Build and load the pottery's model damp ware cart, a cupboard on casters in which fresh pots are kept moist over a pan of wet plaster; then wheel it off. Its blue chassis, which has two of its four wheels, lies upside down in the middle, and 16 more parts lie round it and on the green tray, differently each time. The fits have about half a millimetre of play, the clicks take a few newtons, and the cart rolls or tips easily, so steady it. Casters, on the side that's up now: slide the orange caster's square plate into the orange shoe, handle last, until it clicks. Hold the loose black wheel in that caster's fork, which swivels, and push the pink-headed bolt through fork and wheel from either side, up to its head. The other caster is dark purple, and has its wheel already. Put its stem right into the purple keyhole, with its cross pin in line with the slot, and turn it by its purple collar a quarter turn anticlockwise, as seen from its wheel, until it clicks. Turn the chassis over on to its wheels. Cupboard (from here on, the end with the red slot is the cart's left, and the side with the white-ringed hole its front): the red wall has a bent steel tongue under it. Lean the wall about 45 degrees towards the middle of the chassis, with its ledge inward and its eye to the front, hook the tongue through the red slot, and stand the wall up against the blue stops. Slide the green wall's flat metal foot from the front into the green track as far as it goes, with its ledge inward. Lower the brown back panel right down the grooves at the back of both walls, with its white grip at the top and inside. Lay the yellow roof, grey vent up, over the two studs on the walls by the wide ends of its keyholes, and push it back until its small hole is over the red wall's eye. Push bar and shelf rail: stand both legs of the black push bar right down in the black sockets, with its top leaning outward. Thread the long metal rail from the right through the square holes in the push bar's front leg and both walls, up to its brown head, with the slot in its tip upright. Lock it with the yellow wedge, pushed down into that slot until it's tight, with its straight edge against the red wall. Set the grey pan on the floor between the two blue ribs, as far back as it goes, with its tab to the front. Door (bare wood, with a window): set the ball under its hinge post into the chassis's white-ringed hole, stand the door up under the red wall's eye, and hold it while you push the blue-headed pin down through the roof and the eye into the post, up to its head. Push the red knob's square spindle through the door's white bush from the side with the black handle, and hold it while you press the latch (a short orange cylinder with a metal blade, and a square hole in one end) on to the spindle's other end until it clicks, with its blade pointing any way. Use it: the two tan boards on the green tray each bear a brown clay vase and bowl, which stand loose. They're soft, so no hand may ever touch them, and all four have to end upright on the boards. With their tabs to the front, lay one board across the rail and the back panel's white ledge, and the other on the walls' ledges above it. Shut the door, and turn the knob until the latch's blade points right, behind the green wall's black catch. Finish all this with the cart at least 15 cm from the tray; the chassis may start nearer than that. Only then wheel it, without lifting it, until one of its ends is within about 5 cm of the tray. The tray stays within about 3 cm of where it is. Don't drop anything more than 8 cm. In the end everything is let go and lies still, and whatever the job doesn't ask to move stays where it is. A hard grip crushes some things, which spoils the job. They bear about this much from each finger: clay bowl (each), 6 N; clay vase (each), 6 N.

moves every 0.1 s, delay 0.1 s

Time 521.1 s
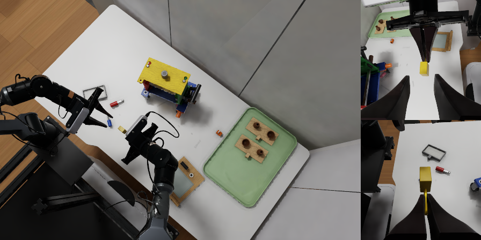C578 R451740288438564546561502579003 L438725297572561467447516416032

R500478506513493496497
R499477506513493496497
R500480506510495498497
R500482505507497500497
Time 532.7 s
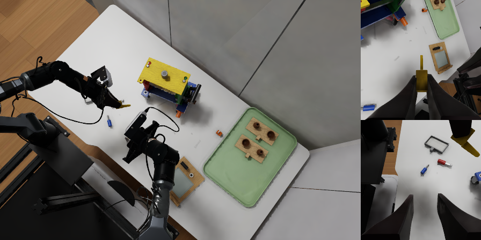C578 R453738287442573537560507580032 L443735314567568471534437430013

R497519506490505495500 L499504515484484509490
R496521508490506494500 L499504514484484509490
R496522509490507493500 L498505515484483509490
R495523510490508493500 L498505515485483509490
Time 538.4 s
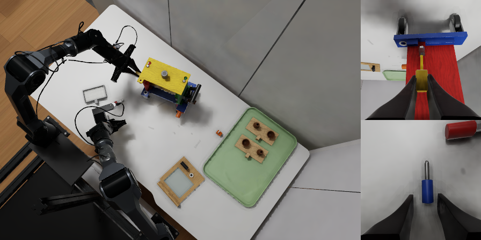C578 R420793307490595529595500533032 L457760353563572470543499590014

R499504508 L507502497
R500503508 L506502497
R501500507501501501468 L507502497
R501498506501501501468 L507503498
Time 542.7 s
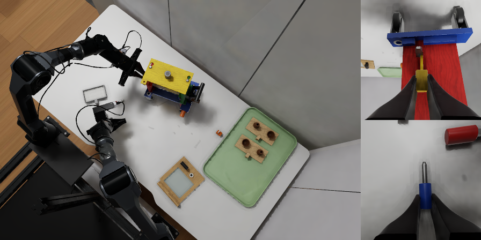C578 R420795309490595530595500532014 L463763351567568471541499591014

L497501498501498504490
L496501498501499503490
L496501499
L496501499
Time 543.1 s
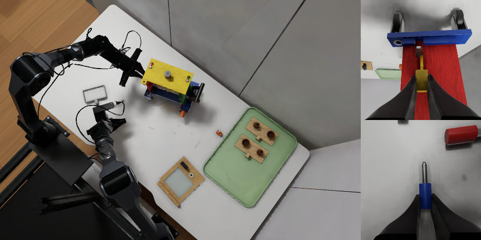C578 R420795309490595530595500532014 L464763351566570473539499592014

L496501499
L496501499
L496501499
L496501499
L497501499
L498501499
L499501499
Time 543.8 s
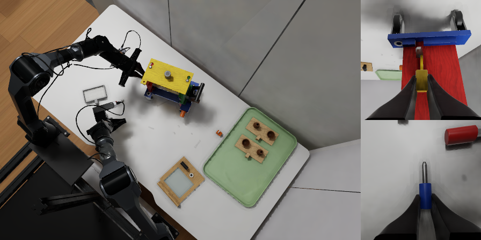C578 R420795309490595530595500532014 L463763351565571474539499592014

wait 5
L499501498
L499501498
L500500498
L501500497
L501500497
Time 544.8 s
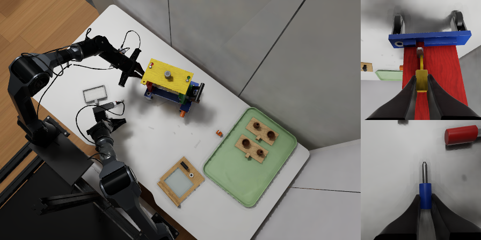C578 R420795309490595530595500532014 L463763351565571474539498592014

L500500498
L500500498
hold
hold
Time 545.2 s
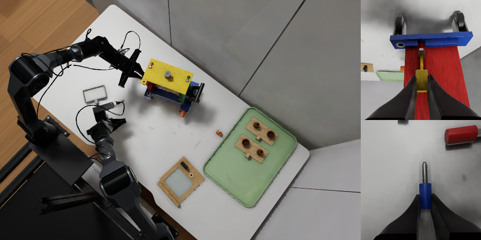C578 R420795309490595530595500532014 L462763350565572474539499592014

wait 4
L501501499
L501503499
L502505499
L502507499
L501508499
L501509499
L501510499
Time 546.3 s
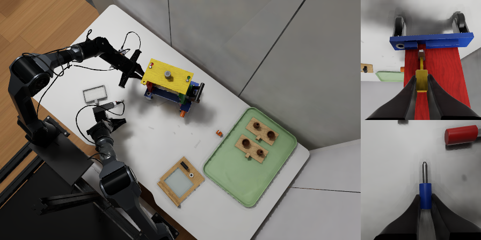C578 R420795309490595530595500532014 L463764350565572474539498592014

L501510499
L501510499
L501510499
L500508499
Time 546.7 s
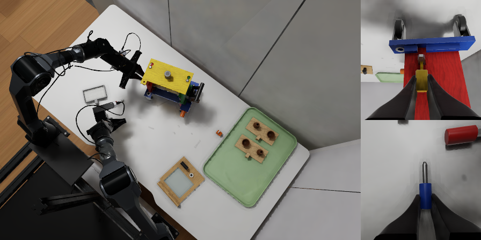C578 R420795309490595530595500532014 L463766350565571474539498592014

L500506499
L500505499
L500504499
L500504499
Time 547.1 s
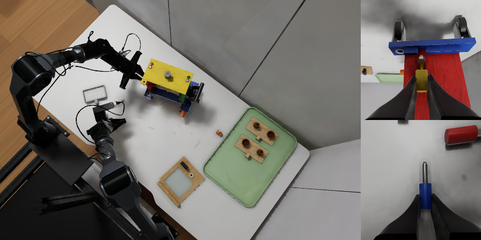C578 R420795309490595530595500532014 L463767350565571474539498592014

L500504499
L500504499
L500504499
L500504499
L500503499
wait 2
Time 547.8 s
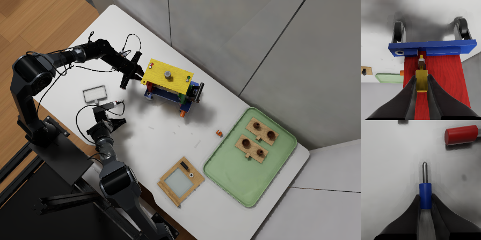C578 R420795309490595530595500532014 L463768350565571474539499592014

hold
L500503500
L500505500
L500506500
L500507500
L499507499
L498508499500500502490
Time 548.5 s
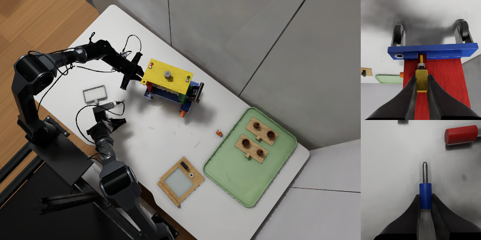C578 R420795309490595530595500532014 L463769350565571474539499592014

L497509498
L496511498499500503490
L495511498499501503490
L495512497499501503490
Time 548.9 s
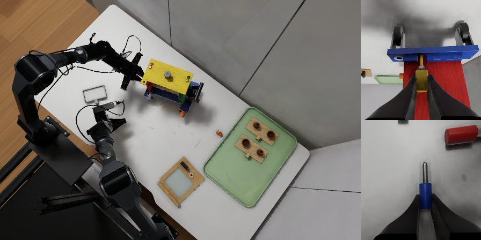C578 R420795309490595530595500532014 L463770350565571474538499592014

L494515497498501504490
L492517496498501505490
L491519496498501505490
L491519496498501505490
L492519496498501505490
L492519496498501505490
L493516497498501505490
L494513498499501504490
L495511498499501503490
L496509499
L497507500500501502490
L497504500
L498502501500501501490
L499500501501500500490
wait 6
L499500501500500501515
L499500501500500501515
L499500501500500501512
L501499501
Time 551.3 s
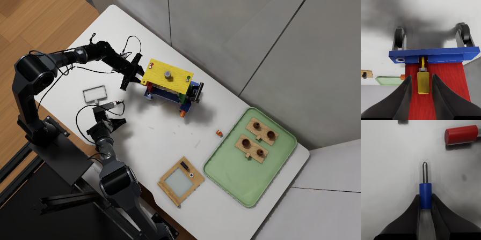C578 R420795309490595530595500532014 L463771350564572474539498592027

L502498502
L502497502
L502497502
L502497502
L502497502
L502497502
L502497502
L502497502
L502497502
L502497502
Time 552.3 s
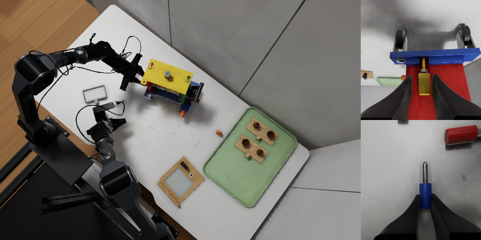C578 R420795309490595530595500532014 L462771350564572474539499592027

L502498502
L502498502
L501498501
hold
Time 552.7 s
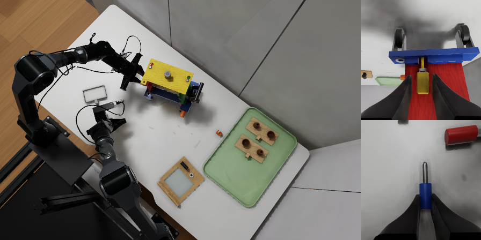C578 R420795309490595530595500532014 L463771350564572474539499592027

hold
R502487500499501500490
R504473500
R517461502497509503490 L490489503501501500505
R529457505496516505490 L479480506501502500505
R537466504494521507490 L469477497503507501500
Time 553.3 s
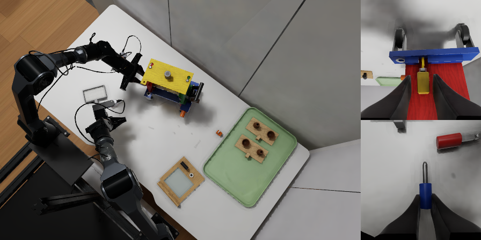C578 R422786310490595529596502527014 L462770350564572474540498592030

R540476503493523508490 L463480489505510503500
R538486501492524509490 L464492474507516505500
R537491498492524509490 L467501465509520506500
R536494496492523509490 L471508463510523506500
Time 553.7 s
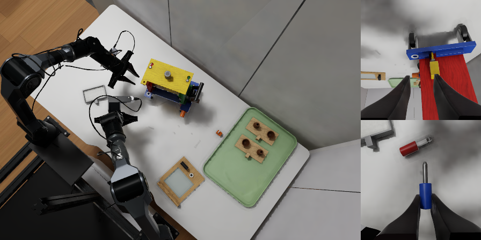C578 R435777312488596526599511502014 L452764348559576472549494587031

R535496495492523509490 L475511464510524505500
R534497494492523510490 L478513467509525505500
R533497493492523510490 L479514469509525505500
R533496492492523510490 L480513471509526504500
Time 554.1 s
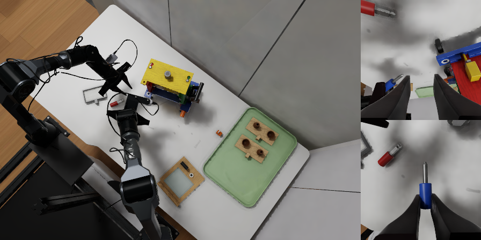C578 R447774312485596523595521476014 L444767337546582467569489571031

R532496492492523510490 L480513472509526504500
R531496492493522511490 L481512474509526504500
R530496491493522511490 L480511476508526504500
R529496491493522511490 L480511478508526503500
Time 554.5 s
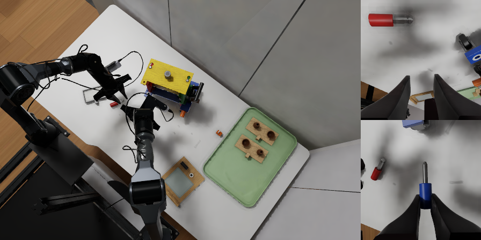C578 R458772311479595521582529451014 L439771329533587464587487548031

R529495490493522511490 L479511479508526503500
R528495490493523512490 L479511480507526503500
R528495489493523512490 L480510482507526503500
R527494489494522512490 L480509484507526503500
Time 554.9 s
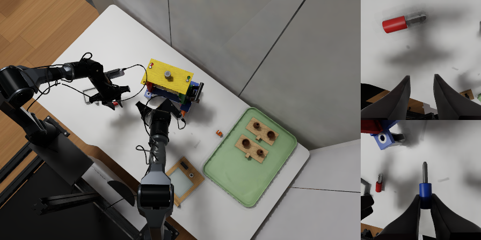C578 R468769310474594522564534431014 L433775323520591464597487521031

R526494489494522512490 L479509485507526503500
R525493489495522513490 L479509486507526503500
R524494489494522513490 L479509487506526503500
R524493488495522513490 L480508489506526502500
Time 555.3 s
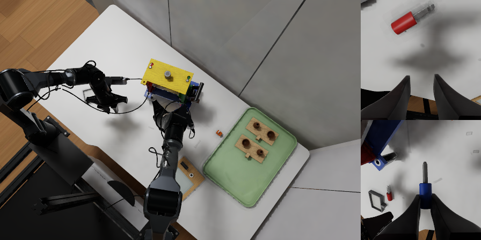C578 R478765308468591526540538417014 L427778318507594467599490493031

R524493488495522513490 L481507491506526502500
R524492488495522514490 L481507492506527502500
R523492489496522514490 L482507493505527502500
R523491488496521514490 L482507494505526502500
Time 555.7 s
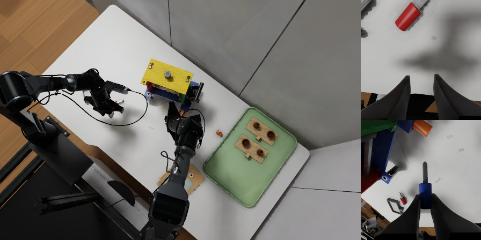C578 R487762305463587532512539409014 L422780315496596472593493465031

R522491488497521515490 L482506495505526502500
R522490488497521515490 L483505497505526503500
R522490488497522515490 L483505498505527503500
R522490488497521515490 L484505498504527503500
